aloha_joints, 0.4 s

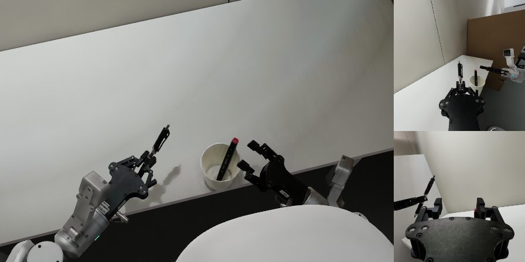R joints -3 25 -24 -78 57 -29 47, 411 -97 174, 66 67 33, 75 -55 -37, 52. L joints -1 47 26 -107 -38 -2 -20, 428 108 215, 66 -74 -12, -75 -66 0, 11. Camera 106 70 1125, 37 -7 -93, -18 -98 0
[-0.025, 0.822, 0.457, -1.864, -0.671, -0.036, -0.347, 0.15, -0.045, 0.442, -0.411, -1.368, 1.000, -0.513, 0.821, 0.75]

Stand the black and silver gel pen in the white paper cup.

[-0.025, 0.822, 0.457, -1.864, -0.671, -0.036, -0.347, 0.00, 0.026, 0.584, -0.436, -1.843, 1.174, 0.213, 0.338, 0.63]
